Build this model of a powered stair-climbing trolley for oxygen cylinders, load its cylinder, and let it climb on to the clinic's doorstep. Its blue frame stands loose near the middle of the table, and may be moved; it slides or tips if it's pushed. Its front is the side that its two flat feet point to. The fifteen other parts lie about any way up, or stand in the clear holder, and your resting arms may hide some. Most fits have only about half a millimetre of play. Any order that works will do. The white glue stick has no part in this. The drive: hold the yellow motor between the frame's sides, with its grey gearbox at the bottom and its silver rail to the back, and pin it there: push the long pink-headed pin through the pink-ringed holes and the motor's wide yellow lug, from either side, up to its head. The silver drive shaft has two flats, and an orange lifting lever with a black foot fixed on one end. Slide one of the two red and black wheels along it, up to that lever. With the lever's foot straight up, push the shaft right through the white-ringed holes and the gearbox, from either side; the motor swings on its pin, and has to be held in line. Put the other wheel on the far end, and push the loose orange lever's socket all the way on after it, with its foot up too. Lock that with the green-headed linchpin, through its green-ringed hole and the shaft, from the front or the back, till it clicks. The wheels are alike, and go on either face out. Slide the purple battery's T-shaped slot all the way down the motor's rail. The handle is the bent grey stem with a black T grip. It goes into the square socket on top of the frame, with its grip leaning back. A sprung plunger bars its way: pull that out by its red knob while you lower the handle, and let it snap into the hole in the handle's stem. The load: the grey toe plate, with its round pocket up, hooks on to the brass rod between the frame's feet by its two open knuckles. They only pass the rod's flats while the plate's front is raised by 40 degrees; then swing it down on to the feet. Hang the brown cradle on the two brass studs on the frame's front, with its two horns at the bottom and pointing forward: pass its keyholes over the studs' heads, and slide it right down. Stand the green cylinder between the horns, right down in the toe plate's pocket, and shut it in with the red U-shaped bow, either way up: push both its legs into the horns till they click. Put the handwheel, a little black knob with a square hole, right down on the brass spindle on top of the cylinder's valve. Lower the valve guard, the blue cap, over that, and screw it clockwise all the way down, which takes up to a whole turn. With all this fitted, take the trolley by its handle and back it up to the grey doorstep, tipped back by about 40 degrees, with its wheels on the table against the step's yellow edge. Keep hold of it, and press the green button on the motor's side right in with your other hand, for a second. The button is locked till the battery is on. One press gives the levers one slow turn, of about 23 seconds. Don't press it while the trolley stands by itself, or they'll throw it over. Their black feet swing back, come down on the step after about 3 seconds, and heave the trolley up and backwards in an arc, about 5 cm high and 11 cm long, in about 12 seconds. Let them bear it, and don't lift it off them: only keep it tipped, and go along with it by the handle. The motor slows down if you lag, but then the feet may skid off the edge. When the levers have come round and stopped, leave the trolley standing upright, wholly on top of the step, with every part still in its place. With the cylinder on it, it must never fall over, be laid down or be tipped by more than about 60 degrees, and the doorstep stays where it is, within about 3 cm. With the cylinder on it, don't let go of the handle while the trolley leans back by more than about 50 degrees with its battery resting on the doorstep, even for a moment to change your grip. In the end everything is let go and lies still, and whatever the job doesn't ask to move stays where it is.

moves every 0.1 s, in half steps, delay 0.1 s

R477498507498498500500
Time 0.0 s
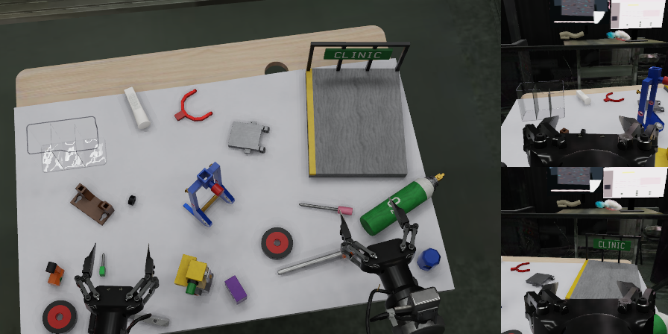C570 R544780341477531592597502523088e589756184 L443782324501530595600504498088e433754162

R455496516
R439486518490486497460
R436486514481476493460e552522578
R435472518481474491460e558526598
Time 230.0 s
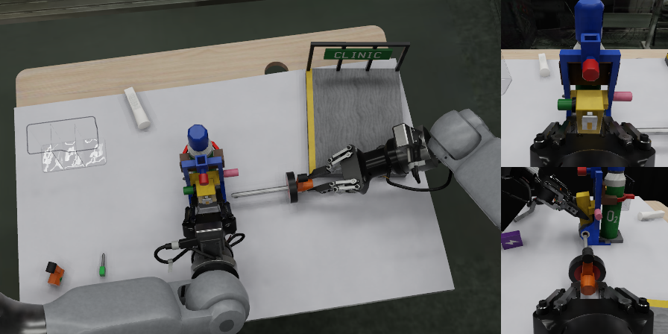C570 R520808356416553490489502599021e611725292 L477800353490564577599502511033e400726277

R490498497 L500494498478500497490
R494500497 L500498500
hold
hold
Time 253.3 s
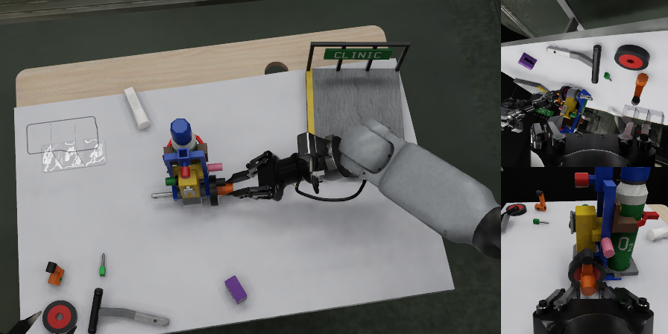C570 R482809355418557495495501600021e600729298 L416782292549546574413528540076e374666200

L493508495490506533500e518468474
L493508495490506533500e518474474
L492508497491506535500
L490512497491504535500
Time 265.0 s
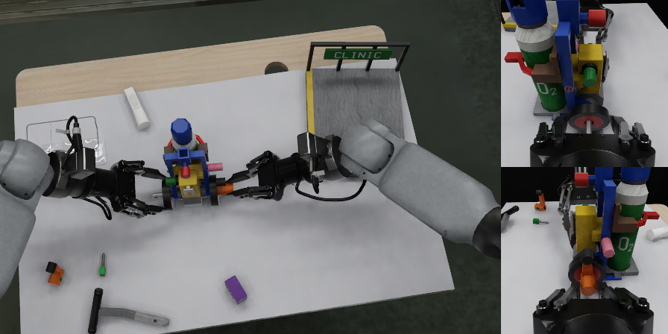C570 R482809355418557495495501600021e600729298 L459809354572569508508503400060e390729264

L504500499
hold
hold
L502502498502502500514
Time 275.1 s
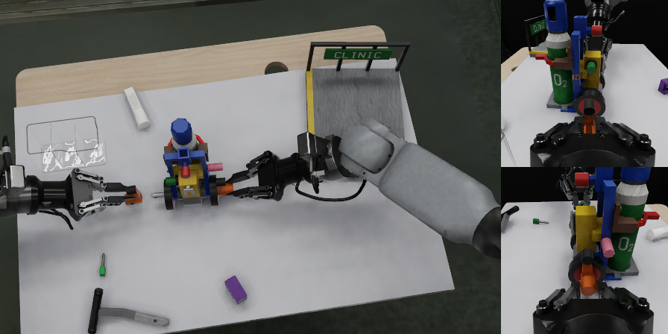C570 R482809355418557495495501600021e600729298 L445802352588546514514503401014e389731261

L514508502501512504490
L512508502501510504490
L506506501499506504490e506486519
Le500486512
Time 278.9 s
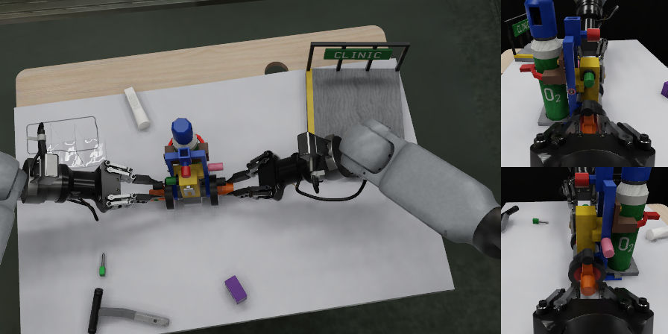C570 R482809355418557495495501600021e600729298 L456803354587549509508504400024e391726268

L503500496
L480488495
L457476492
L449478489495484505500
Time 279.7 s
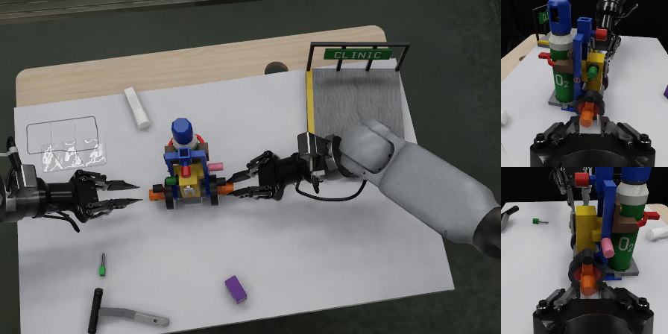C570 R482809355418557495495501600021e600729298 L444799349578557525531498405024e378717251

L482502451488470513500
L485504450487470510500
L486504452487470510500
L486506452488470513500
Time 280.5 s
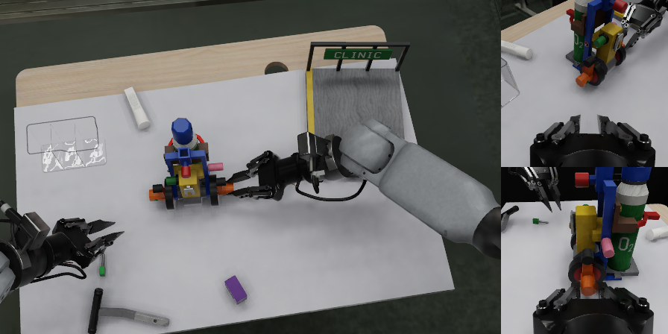C570 R482809355418557495495501600021e600729298 L436802333548575545573494432024e369704226

L491504459488468513500
L495502459489470511500
L495504461489470511500
L493504465488468513500
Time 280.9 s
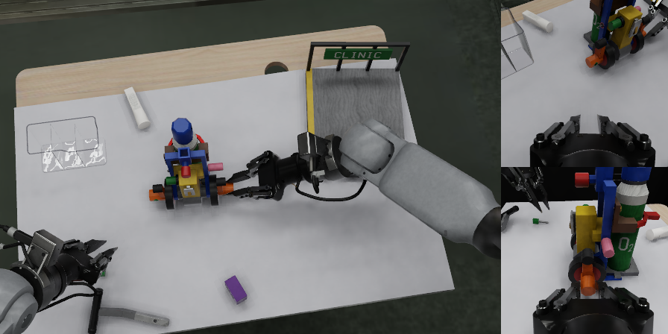C570 R482809355418557495495501600021e600729298 L433803326529583548588497453024e368702222

L495504465488470513500
L498502467489470511500
L500502472489472511500
L504500482493484505500
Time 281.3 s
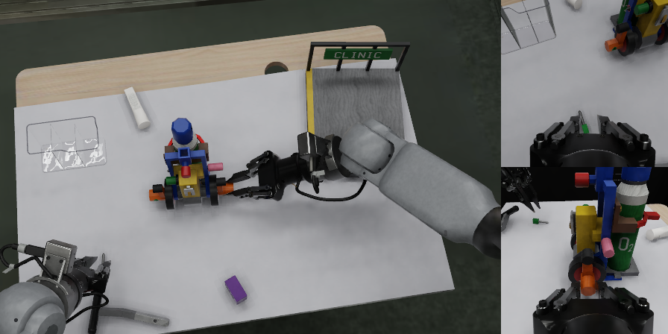C570 R482809355418557495495501600021e600729298 L430804320509589545597502475024e369703222

L504500486495486505500
L494502485493480507500
L504502486493482505500
L501500494497490504500
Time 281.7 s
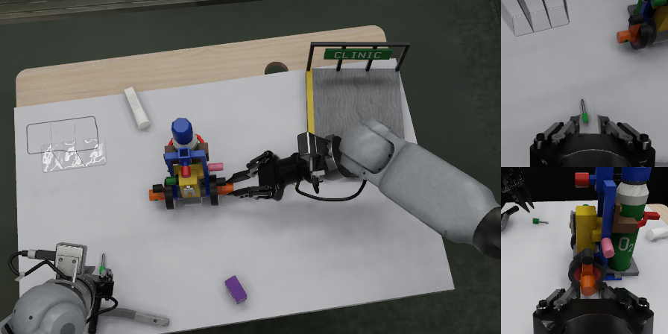C570 R482809355418557495495501600021e600729298 L430804317500591541599506488024e369705226

L501500492495488505500
L496500487493480507500
L503498490495480507500
L502498498497488504500e505502527
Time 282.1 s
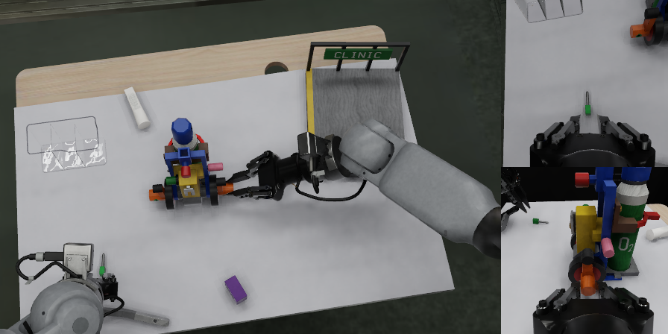C570 R482809355418557495495501600021e600729298 L429804314490593537599511500024e370708229

L506498503e500494514
hold
hold
hold
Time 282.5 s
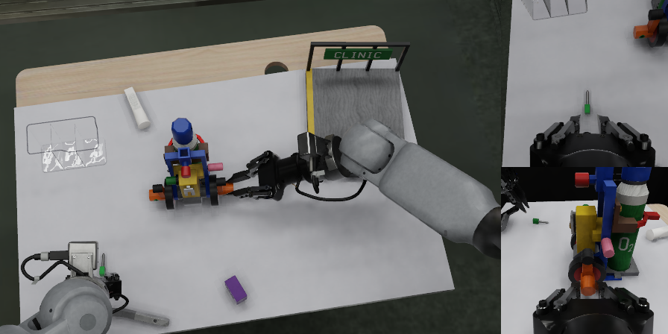C570 R482809355418557495495501600021e600729298 L430804314490593536599511501024e370709232

L497514506
L494528511
L495526507
L495524505
L497522508500502498500
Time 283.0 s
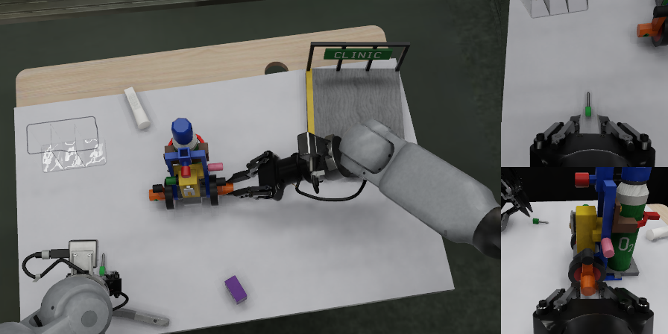C570 R482809355418557495495501600021e600729298 L429808316490593537599511501024e371710233

L495524505
L494518501
L496516501
L499514504e502494514
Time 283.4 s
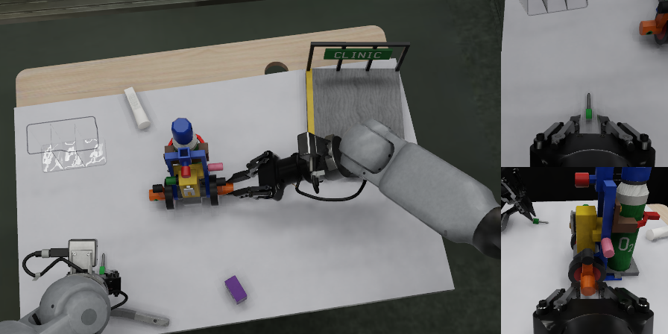C570 R482809355418557495495501600021e600729298 L429811317491593537600510500024e371711234

L497516504e502494516
L497514508
L497512508
L497506506502500500476
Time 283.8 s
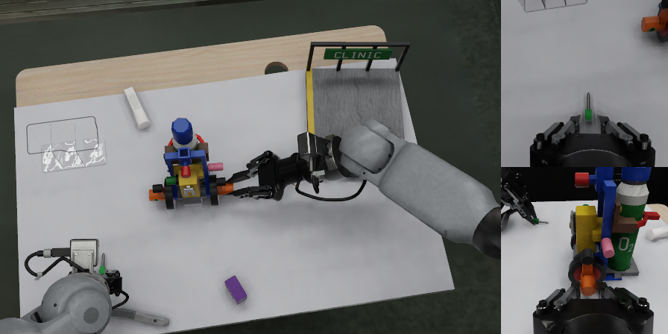C570 R482809355418557495495501600021e600729298 L428814318491593536600510500024e371710236

L498502502500500500476
L500504498500500500486
L498502498500500500493
L498502498500500500493
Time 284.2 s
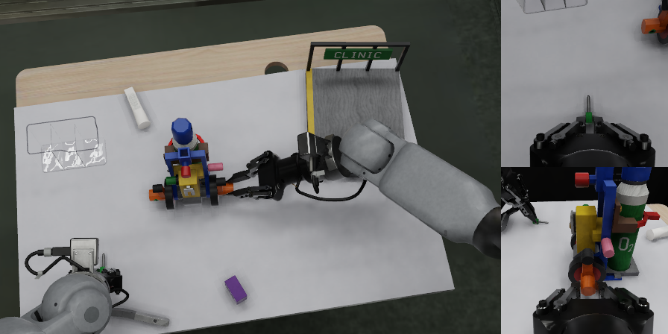C570 R482809355418557495495501600021e600729298 L428814319491592537600509500009e372710236

L498504498500500502493
L498502498
hold
L501504496
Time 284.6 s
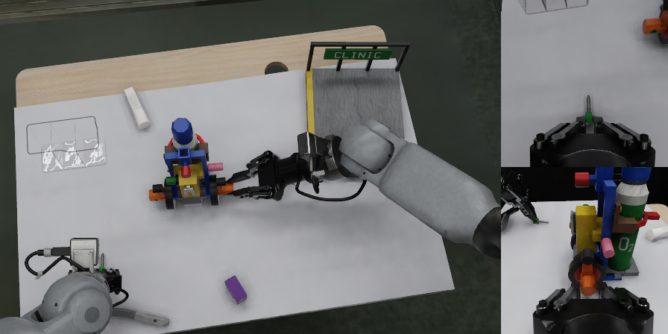C570 R482809355418557495495501600021e600729298 L428814319490592537599510500009e371710236

L503504496
L503502496
L501502496
L500504498
L502504498
L500502498
L500502498
L500504498
L500502498
L500502498
L500504498
L500504498
L500502498
L500502498
L500504498
L500502498
L500502498
L500504498
L500502498
L500502498
L500504498
L500504498
L506492501501502496493
L511480506503506494493
L521480523514508488493
L533486539522512483493
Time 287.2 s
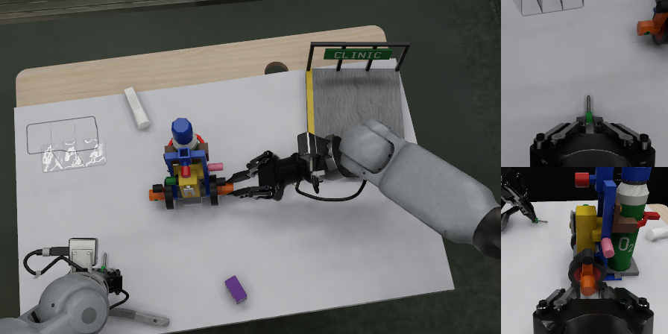C570 R482809355418557495495501600021e600729298 L431811321497591542600505497009e371710235

L537492537518496488493
L541492542513478496493
L558492546506486497493
L561496540502496498493
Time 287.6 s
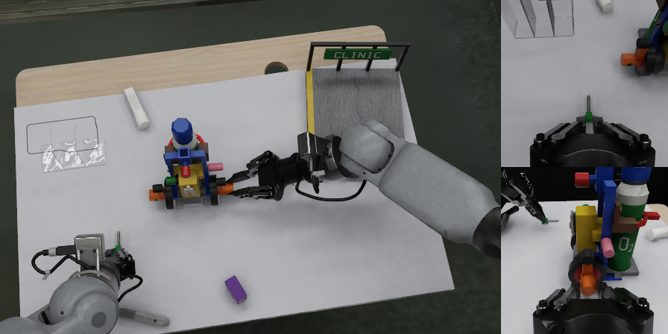C570 R482809355418557495495501600021e600729298 L440810329499586550600499504009e373713239

L543494540
L525496525
L517498520
L522500519
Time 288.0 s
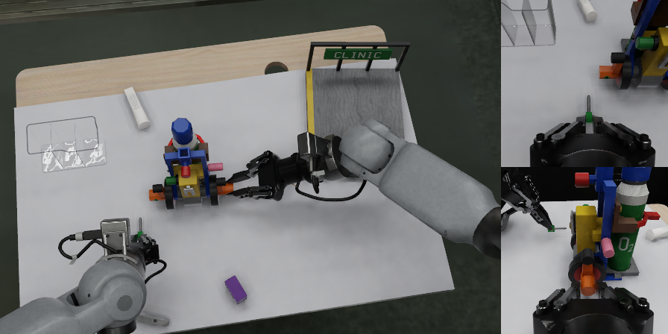C570 R482809355418557495495501600021e600729298 L447809335498586551600500505009e377719247

L527498522
L518498518500498500493
L512500514
L512498514
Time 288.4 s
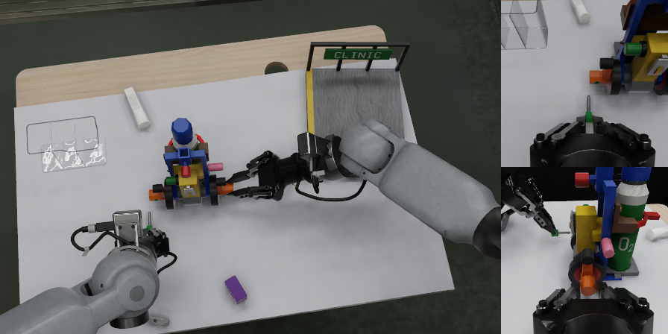C570 R482809355418557495495501600021e600729298 L451809338498586551600500505009e379721251

L513500512
L510498513
L511498511
L507498511e507514505
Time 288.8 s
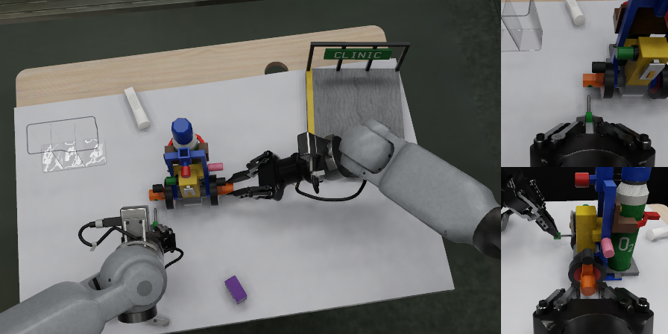C570 R482809355418557495495501600021e600729298 L454809340498586551600500505008e381722254

L503500506e504512501
hold
hold
hold
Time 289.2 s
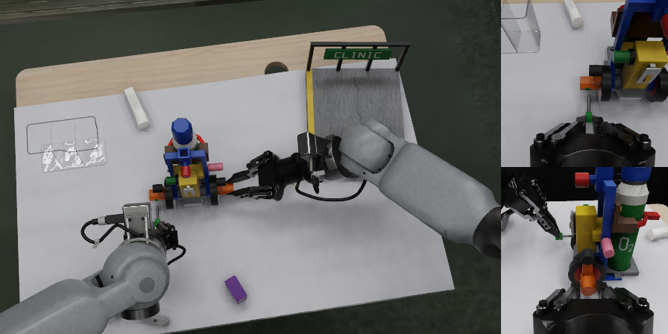C570 R482809355418557495495501600021e600729298 L454809340498586551600500506008e382724254

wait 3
L499498506
L498498512502502502493
L498498514
L500498514
L500498512
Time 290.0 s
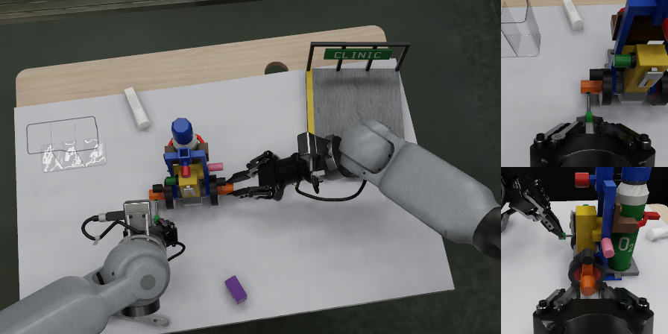C570 R482809355418557495495501600021e600729298 L454809342497586551600501505008e382724255

L500498512
L500498514
L500498516
L500498514
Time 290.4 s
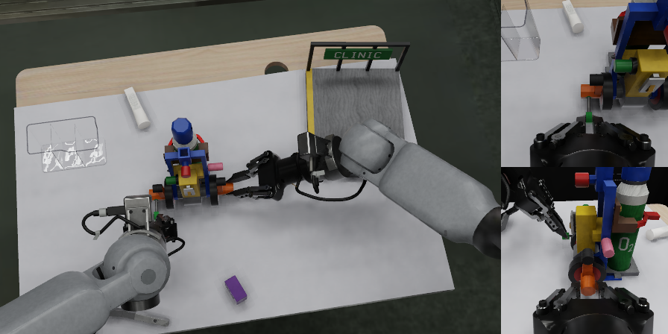C570 R482809355418557496496501600021e600729298 L453809345497586551600501505008e383724256

L500498512
L500498514
L500500514
L500500512
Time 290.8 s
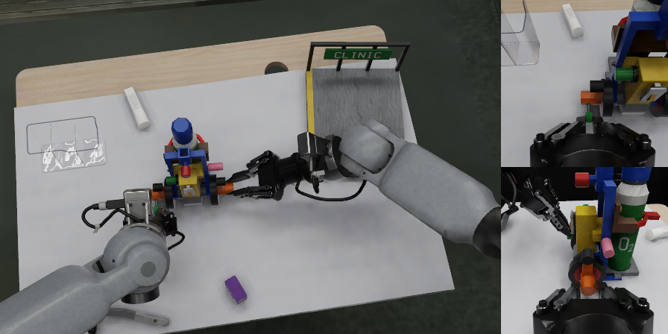C570 R482809355418557496496501600021e600729298 L453809347497586552600501505008e384724257

L500498512
L501498510
L500500512
L500500514
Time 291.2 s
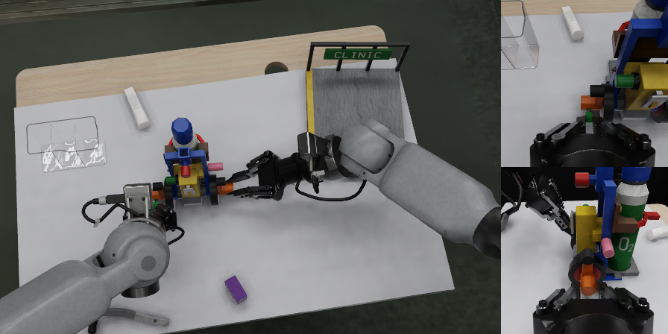C570 R482809355418557496496501600021e600729298 L453809349497586552600501505008e384724258

L500500512
L501498506
L500500500
hold
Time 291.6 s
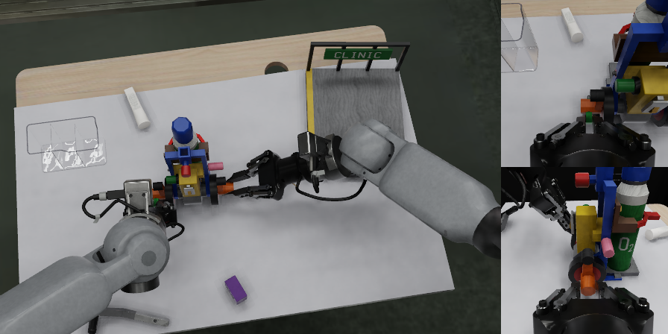C570 R482809355418557496496501600021e600729298 L453809350497586551600501505008e385724259

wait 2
R500500498500500500514 L500500500500500500514
R500500498500500500510 L500500500500500500510
R500500500500500500508 L500500500500500500507
R507506507
R507506509
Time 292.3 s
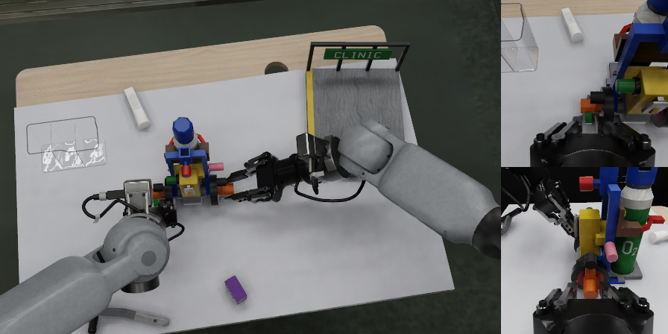C570 R481809354418557494494501600030e601728298 L453809350497586551600501504017e383723258

R507506509
R507506509
R529492510 L502476486
R549478511 L502452472503500496500
R550470501506494487500 L506442469509504481500
R534470486509486477500 L504448466514506470500
R517474460509480479530 L495458465514506468500
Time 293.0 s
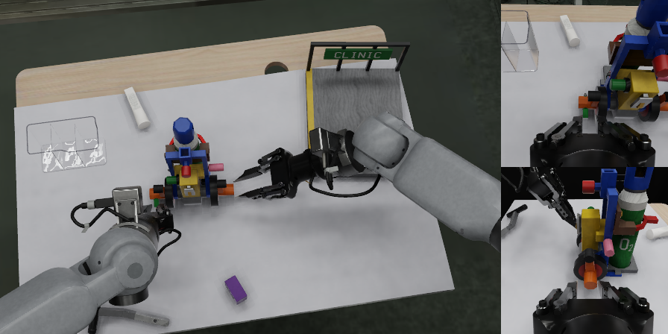C570 R488803352423563492489499599030e605724297 L454799345508582556599489502017e378719249

R520490440509478481530 L499466464512506469500
R519502448506484487521 L495476475507504479500
R515504450503486492505 L497480475506504483500
R518512440501484492500 L499474476509504477500
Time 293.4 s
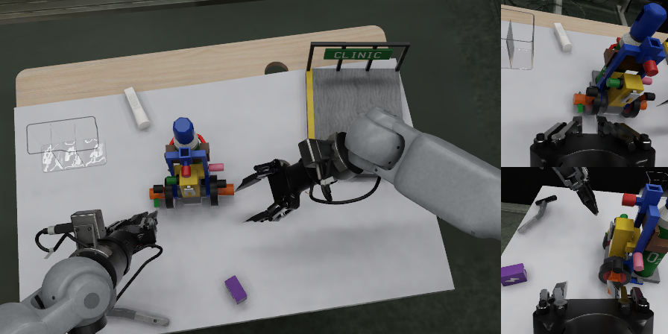C570 R491801341430570484475497597059e609718297 L454793340525575561595470497017e372711234

R519514436501484492500e516504484 L497478473509504477500
R514512437501486494500e517510482 L495480475509504479500
R512512437498486498500 L499480474509504479500
R512512441498486498500 L497482475509504481500
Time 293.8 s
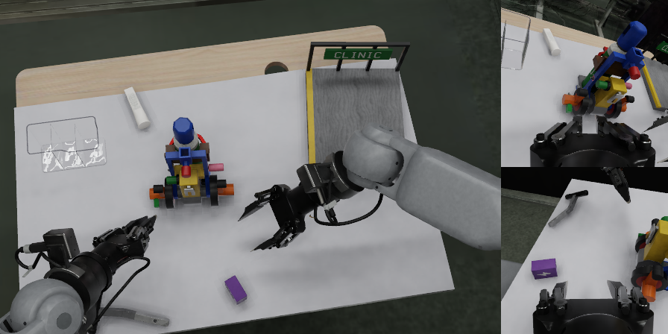C570 R493802326435572475462498593059e611718295 L453787336539564566589455491017e369705224

R512512467498492498500 L499492480504502488500
R512512473498496498500 L498496486503502490500
R512512473498496498500 L502492486504502488500
R512514471498494500500 L496496487503502490500
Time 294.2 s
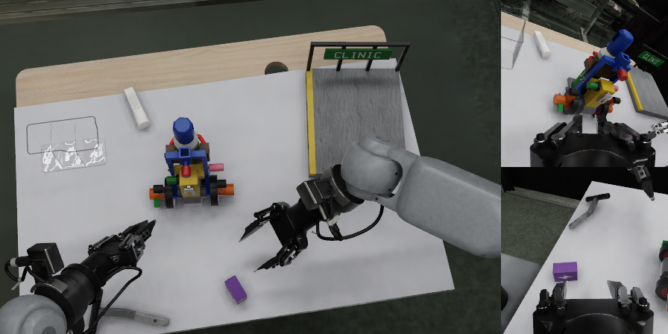C570 R494803318437572470457499590059e612718294 L454785333546558567584447487017e368702219

R511512479 L497496490503502492500
R512512485498498498500 L497500492501500494500
R510510487 L497500492501500494500
R509510491500498498500 L499498492501500494500
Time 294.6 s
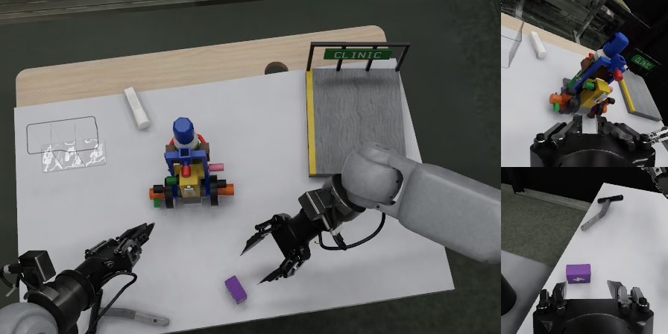C570 R495803314438571467453500588059e613719293 L454783332550553568581443485017e368700217

R508510489 L497500492501500496500
R509512491500500498500 L499498494501502494500
R509512491 L499500494
R508510499 L495504495
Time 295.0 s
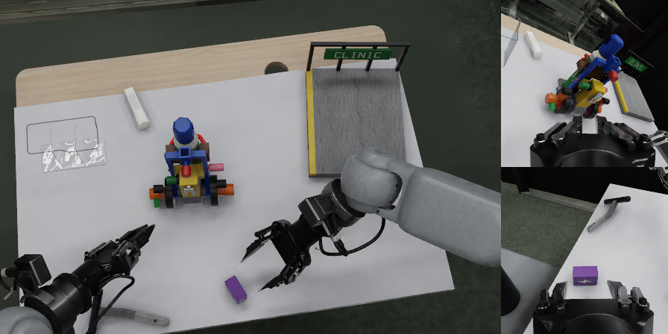C570 R495804311438571466451500587059e614719293 L454782331552551568579441484017e368700216

R508508503 L499502496
R507508507
R507508507
R507508507
R507508507
R507508507
R505508505
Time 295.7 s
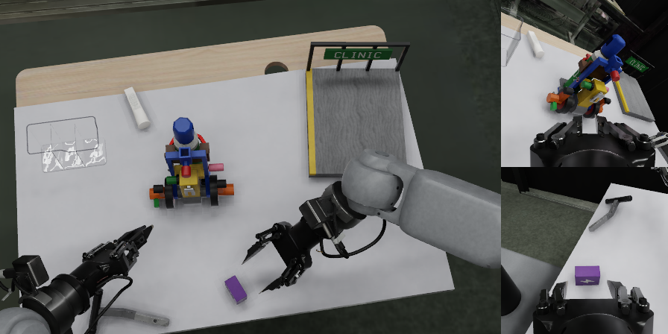C570 R495804311439571466452500588059e614719292 L453783331552551568579441484017e368699216

R503506504
R502504502
hold
hold
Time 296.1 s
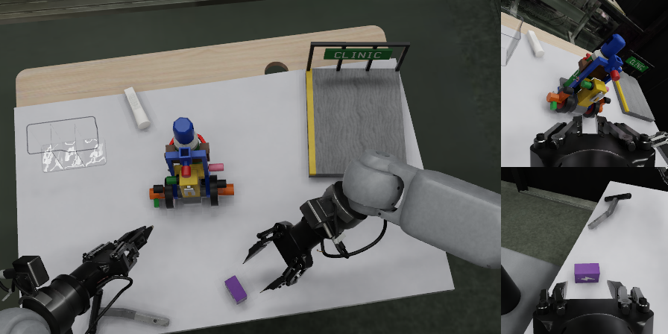C570 R496805311439572467452500588059e613719293 L453783330552551568579441484017e368699216

hold
R489514494498498500500
R481524489
R480524487
R487516492
R489512494
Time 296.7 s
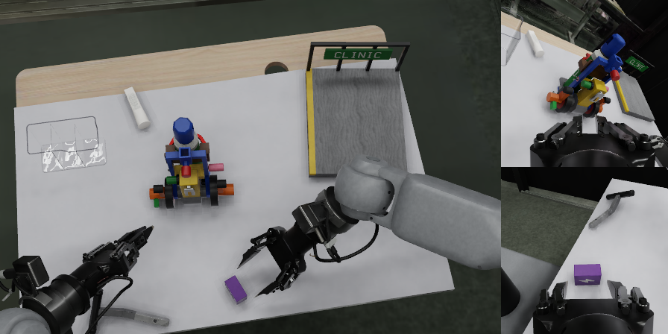C570 R493809309439571465452501588059e611721294 L453783330552551568579441484017e368699216

R489512494
R489512494
R491510495500498498500
R491510495
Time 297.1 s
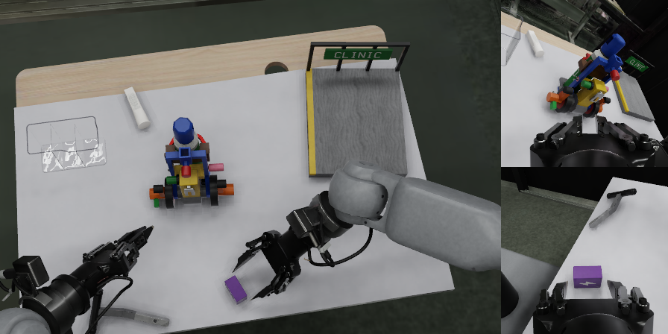C570 R491811308440572465451501587059e610723294 L453783330552551568579441484017e368699216

R489510494
R492508497
R496506497498500500460
R498502500498500500460
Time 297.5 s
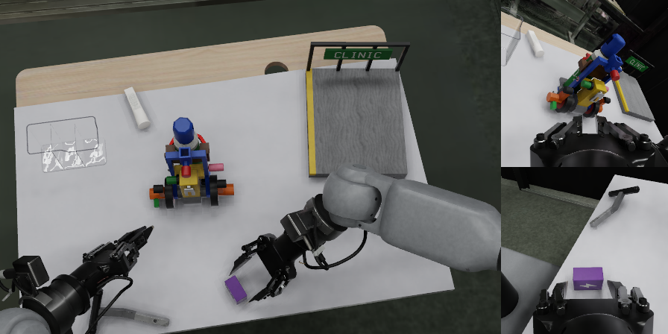C570 R489813307440572465451501587048e608724295 L453783330552551568579441484017e368699216

R498500500500500500460
R498498498500500500460
R500498498500500500460
R498498498500500502460
